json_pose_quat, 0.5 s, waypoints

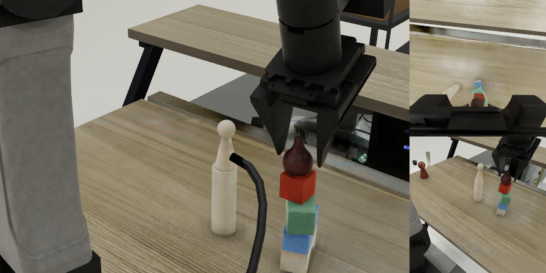R 310 -56 144, 33 3 -94, 11 -99 0, 44. Camera -209 -357 472, 68 57 -47, 64 -77 0
{"arm": {"position": [0.310, -0.056, 0.144], "rotation": [0.009, -0.985, -0.052, -0.166], "gripper": 0.044}}

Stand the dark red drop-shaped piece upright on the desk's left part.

{"arm": {"position": [0.311, -0.054, 0.136], "rotation": [0.011, -0.985, -0.047, -0.164], "gripper": 0.040}}
